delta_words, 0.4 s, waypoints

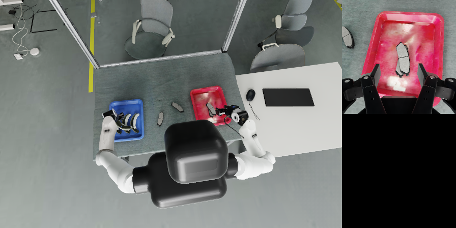R 307 1073 459, -29 78 56, 94 12 32, 62. L -409 1197 418, -8 99 15, -89 0 -46, 55. Camera 1260, -2 93 36, 100 2 0

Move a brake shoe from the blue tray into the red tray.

R left 53 up 2 near 14 tipaway 8 ccw 8 tipleft 8 close 1 L right 1 down 12 tipaway 0 close 43
